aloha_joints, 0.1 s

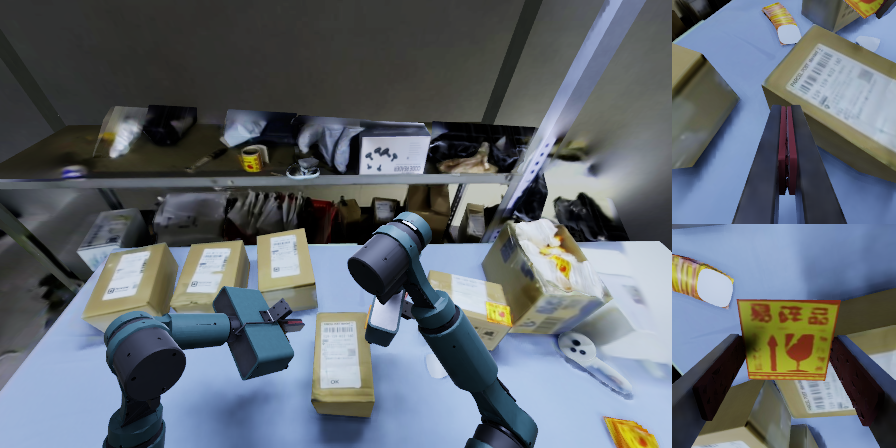R joints 149 -128 57 76 -3 -128 -26, 487 -84 148, 12 1 -99, -95 29 -12, 52. L joints -91 -119 143 -135 18 104 24, 469 82 151, 40 -59 -70, -82 -57 1, 0. Base. Camera 206 3 665, 73 0 -68, 1 -100 0
[-1.588, -2.084, 2.497, -2.361, 0.308, 1.820, 0.410, 0.00, 2.600, -2.240, 1.002, 1.323, -0.052, -2.241, -0.458, 0.60, 0.000, 0.000, 0.000]

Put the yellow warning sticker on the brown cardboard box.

[-1.588, -2.084, 2.497, -2.361, 0.308, 1.820, 0.410, 0.00, 2.496, -2.237, 0.845, 1.428, 0.098, -2.302, -0.432, 0.55, 0.000, 0.000, 0.000]
